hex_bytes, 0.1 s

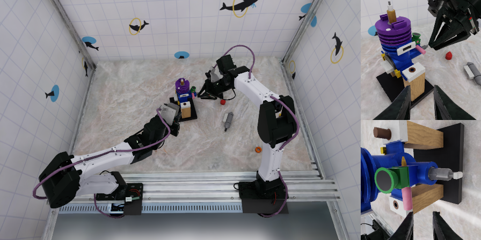R 60 796 574, -68 73 11, 73 67 10, 19. L -47 743 451, 46 29 84, 88 0 -48, 23. Camera 945, -4 87 49, 100 4 0

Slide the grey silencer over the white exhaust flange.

8238A973C68C8917BBCDF7A587C88F7F26F47D1C37
